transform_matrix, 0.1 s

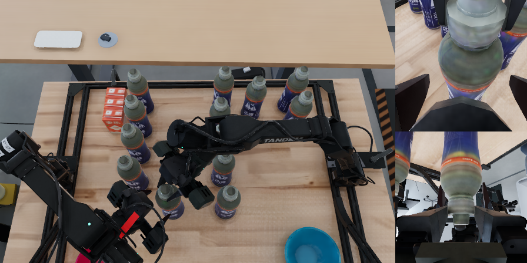R -102 90 264, -45 62 -64, -81 -58 1, 39. L -126 118 217, 51 -58 -63, -75 -66 0, 76. Camera -293 4 1018, 42 1 -91, -1 -100 -1
right matrix: 0.364 -0.815 -0.451 -0.102 -0.524 -0.580 0.624 0.090 -0.770 0.009 -0.638 0.264; gripper: 0.039
left matrix: 0.418 -0.751 0.512 -0.126 -0.476 -0.661 -0.581 0.118 0.774 -0.001 -0.633 0.217; gripper: 0.076

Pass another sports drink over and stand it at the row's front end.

right matrix: 0.365 -0.815 -0.449 -0.102 -0.524 -0.579 0.625 0.090 -0.770 0.008 -0.638 0.265; gripper: 0.000
left matrix: 0.418 -0.752 0.510 -0.120 -0.473 -0.659 -0.585 0.111 0.776 0.003 -0.631 0.209; gripper: 0.077
